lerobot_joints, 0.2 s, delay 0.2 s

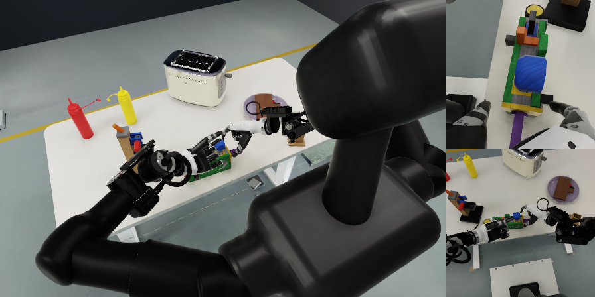R joints 89 -29 -21 95 -44 -22 -23, 440 -40 91, -3 70 -72, 100 5 1, 66, tips -21 102 188, -18 183 201, -34 117 152, -55 123 145, -76 129 139. L joints -70 48 -14 -104 -41 17 24, 394 19 219, 25 -92 31, 42 -18 -89, 65, tips 19 116 170, 21 212 182, 30 145 130, 52 150 125, 74 154 119. Camera -105 274 811, 58 -31 -75, -47 -88 0
{"right_j1.pos": 89.0, "right_j2.pos": -28.6, "right_j3.pos": -21.0, "right_j4.pos": 95.2, "right_j5.pos": -43.9, "right_j6.pos": -21.9, "right_j7.pos": -22.8, "right_grip.pos": 69, "right_thumb_x.pos": -21.1, "right_thumb_y.pos": 102.0, "right_thumb_z.pos": 188.2, "right_index_x.pos": -18.5, "right_index_y.pos": 183.1, "right_index_z.pos": 201.0, "right_middle_x.pos": -33.8, "right_middle_y.pos": 117.4, "right_middle_z.pos": 151.8, "right_ring_x.pos": -54.9, "right_ring_y.pos": 123.2, "right_ring_z.pos": 145.2, "right_little_x.pos": -76.0, "right_little_y.pos": 129.3, "right_little_z.pos": 139.4, "left_j1.pos": -70.4, "left_j2.pos": 47.7, "left_j3.pos": -13.8, "left_j4.pos": -104.2, "left_j5.pos": -41.0, "left_j6.pos": 17.0, "left_j7.pos": 24.1, "left_grip.pos": 67, "left_thumb_x.pos": 19.4, "left_thumb_y.pos": 116.1, "left_thumb_z.pos": 170.0, "left_index_x.pos": 20.7, "left_index_y.pos": 211.9, "left_index_z.pos": 181.6, "left_middle_x.pos": 30.3, "left_middle_y.pos": 145.3, "left_middle_z.pos": 130.4, "left_ring_x.pos": 52.2, "left_ring_y.pos": 150.1, "left_ring_z.pos": 124.8, "left_little_x.pos": 73.6, "left_little_y.pos": 154.0, "left_little_z.pos": 119.1}

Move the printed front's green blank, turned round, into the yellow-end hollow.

{"right_j1.pos": 89.0, "right_j2.pos": -28.6, "right_j3.pos": -21.0, "right_j4.pos": 95.2, "right_j5.pos": -43.9, "right_j6.pos": -21.9, "right_j7.pos": -22.8, "right_grip.pos": 77, "right_thumb_x.pos": -21.1, "right_thumb_y.pos": 102.7, "right_thumb_z.pos": 188.2, "right_index_x.pos": -18.7, "right_index_y.pos": 182.4, "right_index_z.pos": 201.2, "right_middle_x.pos": -33.8, "right_middle_y.pos": 117.4, "right_middle_z.pos": 151.8, "right_ring_x.pos": -54.9, "right_ring_y.pos": 123.2, "right_ring_z.pos": 145.2, "right_little_x.pos": -76.0, "right_little_y.pos": 129.3, "right_little_z.pos": 139.4, "left_j1.pos": -62.0, "left_j2.pos": 47.8, "left_j3.pos": -18.6, "left_j4.pos": -104.7, "left_j5.pos": -61.6, "left_j6.pos": 19.5, "left_j7.pos": 19.2, "left_grip.pos": 73, "left_thumb_x.pos": 19.4, "left_thumb_y.pos": 116.1, "left_thumb_z.pos": 170.0, "left_index_x.pos": 20.7, "left_index_y.pos": 211.8, "left_index_z.pos": 181.6, "left_middle_x.pos": 30.3, "left_middle_y.pos": 145.3, "left_middle_z.pos": 130.4, "left_ring_x.pos": 52.2, "left_ring_y.pos": 150.1, "left_ring_z.pos": 124.8, "left_little_x.pos": 73.5, "left_little_y.pos": 154.0, "left_little_z.pos": 119.0}
